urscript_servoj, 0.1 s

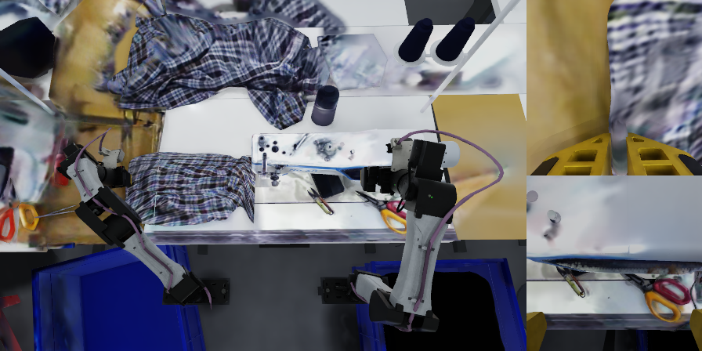R joints -12 76 97 -82 -7 -11, 276 -288 315, 48 2 -88, 1 -100 -1, 94. L joints 42 137 111 -67 16 38, 364 516 24, 15 -23 -96, 6 -97 24, 8. Camera -3 15 1140, 32 2 -95, -1 -100 -2
servoj([-0.2065, 1.3348, 1.6880, -1.4362, -0.1169, -0.1895]) # right
rq_move(0) # right
servoj([0.7319, 2.3859, 1.9402, -1.1640, 0.2711, 0.6609]) # left
rq_move(233) # left

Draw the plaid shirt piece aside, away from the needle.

servoj([0.7274, 2.3656, 1.9836, -1.2332, 0.2655, 0.6562]) # left
rq_move(255) # left
